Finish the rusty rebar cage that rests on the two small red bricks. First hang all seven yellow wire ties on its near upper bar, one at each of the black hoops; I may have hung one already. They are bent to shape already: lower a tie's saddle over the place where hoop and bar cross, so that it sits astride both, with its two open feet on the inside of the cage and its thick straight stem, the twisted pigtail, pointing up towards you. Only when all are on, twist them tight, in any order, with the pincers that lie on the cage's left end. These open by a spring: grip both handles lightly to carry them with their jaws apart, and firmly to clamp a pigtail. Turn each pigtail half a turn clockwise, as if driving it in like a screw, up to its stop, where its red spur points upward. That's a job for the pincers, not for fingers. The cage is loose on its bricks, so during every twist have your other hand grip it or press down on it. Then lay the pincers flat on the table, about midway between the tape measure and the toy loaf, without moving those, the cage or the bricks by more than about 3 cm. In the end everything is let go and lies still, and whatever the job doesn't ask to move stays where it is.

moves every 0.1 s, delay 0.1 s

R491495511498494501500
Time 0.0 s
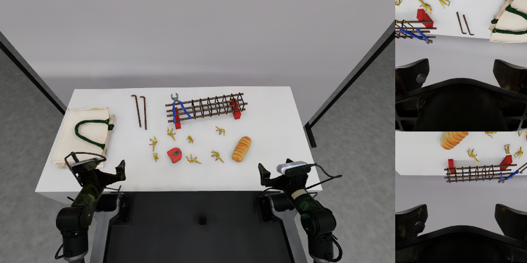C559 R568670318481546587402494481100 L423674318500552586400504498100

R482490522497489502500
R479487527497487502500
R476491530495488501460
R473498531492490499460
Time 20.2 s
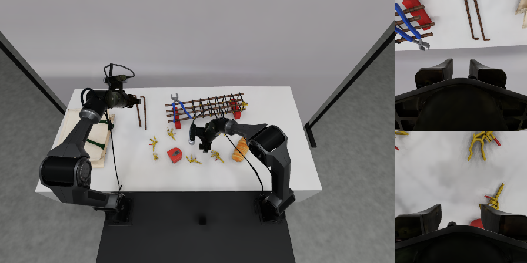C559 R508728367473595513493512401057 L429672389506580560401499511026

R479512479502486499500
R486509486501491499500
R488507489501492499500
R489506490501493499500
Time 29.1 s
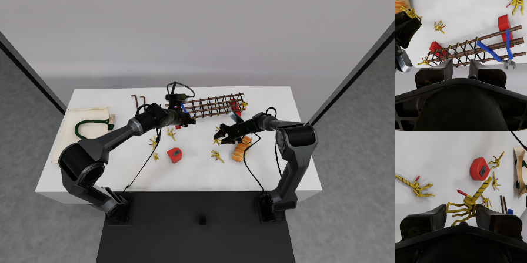C559 R526715366430571503431431521043 L492680370535581548409515540026

R505490501494510507500 L535510492499503499500
R507489502492512508500 L542512489499504499500
R505491501494509507500 L531510492500503499500
R505491501494509507500 L531511493500502499500
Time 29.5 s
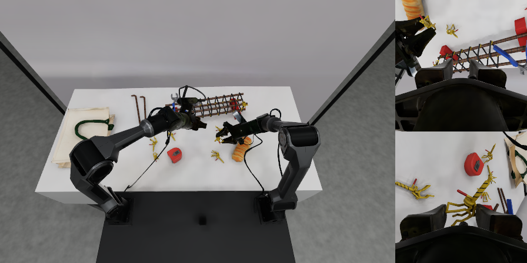C559 R528713367426567506438429533043 L503683367537581545411517542026

R506491501494510508500 L534513492499502498500
R507490501493511509500 L539514491499503498500
R505491501495509507500 L531512492499503499500
R504491501496508506500 L526512494
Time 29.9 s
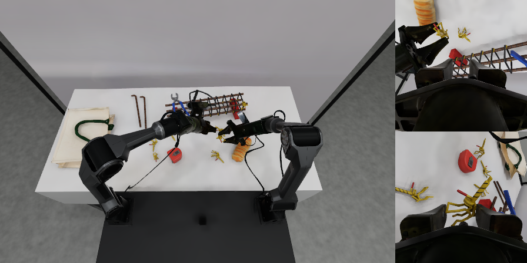C559 R530712368423564509446428544043 L513686364539581543412519544026

R503492501496507506500 L523511495
R503492500496507506500 L521511495500501499500
R503492500497506506500 L519510496
R502493500497505505500 L516509497
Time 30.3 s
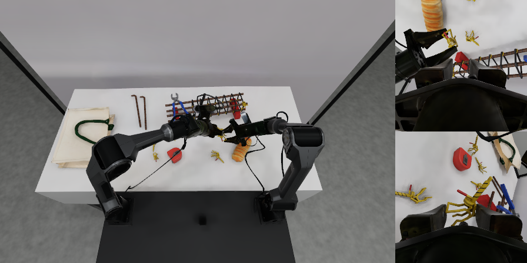C559 R531711368422562512451428549043 L518689363540581542412520544026

R502493500498504504500 L514507497500501500500
R501493500498504504500 L512507497
R501493500499503504500 L511507497
R501493500499503504500 L510507497500502500500
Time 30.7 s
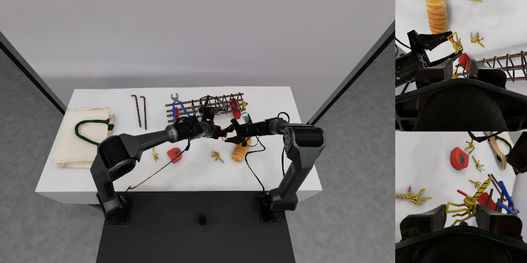C559 R532710369421560513455429553043 L522690362541581542413521544026

R501493500499503504500 L511507498
R501494499499503504500 L508506499
R500494499499502503500 L507505499
R500494499500501503500 L505504498
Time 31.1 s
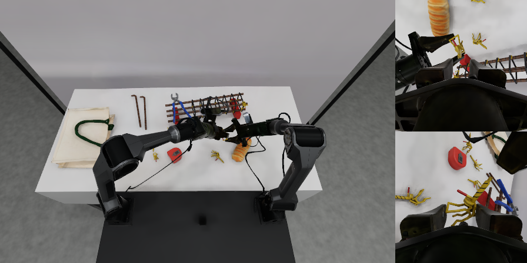C559 R532710369421559514457429555043 L523691362541581541413521544026

R500494499 L504503498
R500495499 L504503498
R500496499 L504503499
R499497500 L503503499
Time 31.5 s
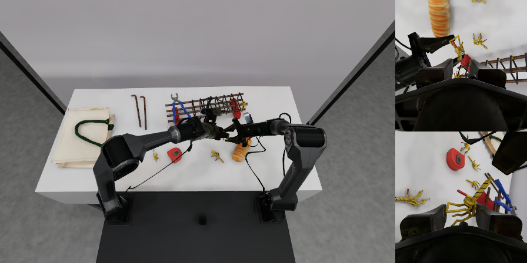C559 R532709369420558515458428556043 L524691362541581541413521545026

R500499500 L502502500
hold
hold
hold
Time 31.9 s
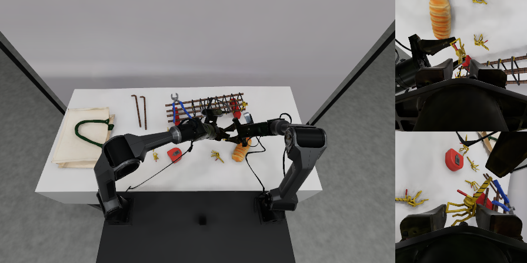C559 R532709369419557515459427555043 L524692361541581541413521545026

hold
L505507504502501501500
L510514508503502502500
L511517509502502501500
L509516509
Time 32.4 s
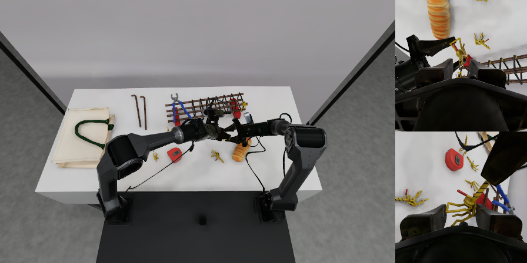C559 R532709369419557515459427555043 L527696363541581542414519547026

L506511507
L503507506
L501503504
L500500503
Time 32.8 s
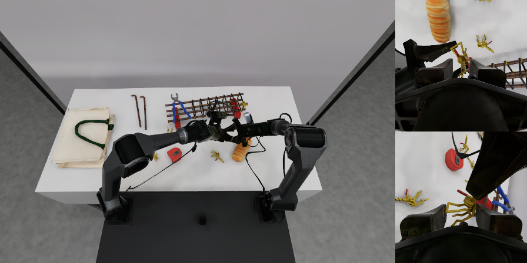C559 R532709369419557515459427555043 L529699364541581542414519548026

L499500503501499500480
L498499503501499500480
L498500503500499500491
hold
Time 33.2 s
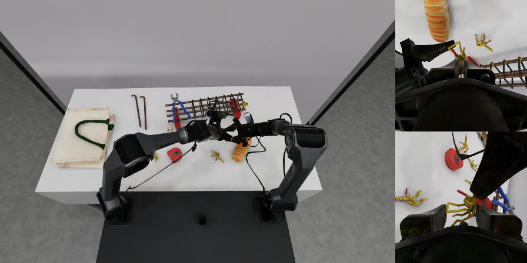C559 R533709369419557515459427555043 L529699365541581543414518548007

hold
hold
R499500499500500500519
R499500499500500500519
R499500500499500500512
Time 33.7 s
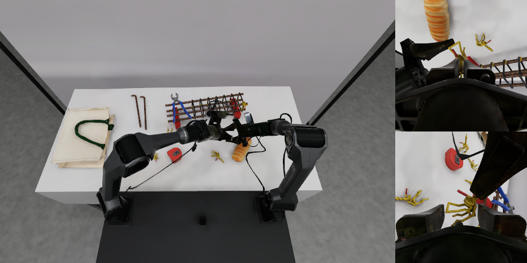C559 R533709369419557515459427555060 L529699365541581543414518548007

hold
hold
hold
R512491498
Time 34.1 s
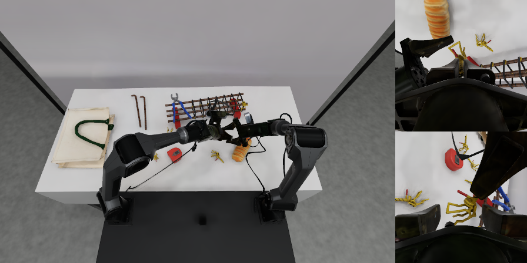C559 R533709369419557515460428556061 L529699365541581542414518548007

R524483496
R522485496
R517487500504497495500 L491499513502498505500
R510489504507495491500 L482499525505496509500
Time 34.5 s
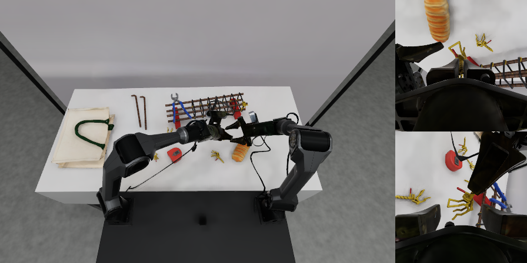C559 R537705368419557515460428556061 L529699365541581543414518548007

R509489506509494489500 L476499532506495511500
R509490507510494488500 L470499536507494514500
R510491508510495487500 L469498537507494514500
R509491508510495487500 L470497535507494514500
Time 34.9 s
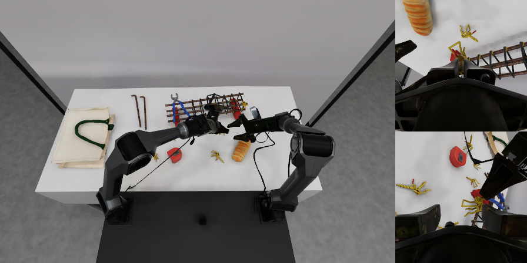C559 R540701369424563515448427545061 L522698376529581550410506544007

R510490509510495486500 L470498535507493514500
R511489510511495485500 L470498536507492515500
R511490510510496486500 L472499533507492514500
R511490511511496486500 L470503533506491515500
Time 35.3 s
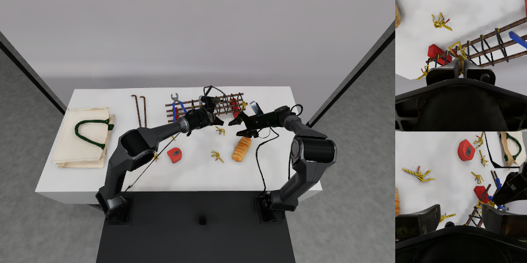C559 R542697371432571517436431534061 L515697387515580557408490538007

R512489511512496485500 L469506535506491516500
R511489511511496487500 L472507530505492514500
R511488512511497486500 L472512530505491514500
R512487513511497486500 L472516530505491515500
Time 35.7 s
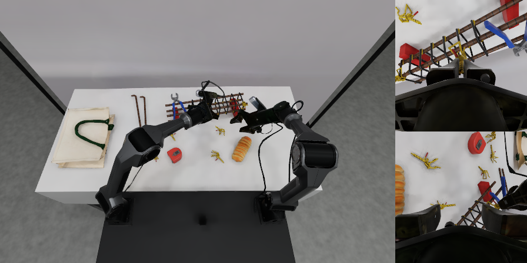C559 R544694373440577521426436523061 L507699397500578562408476530007

R511488512511497487500 L475516527504491514500
R513485514513497485500 L481510517503494510500
R514482515514497483500 L487503508501496506500
R516479517516497481500 L492498503501497503500
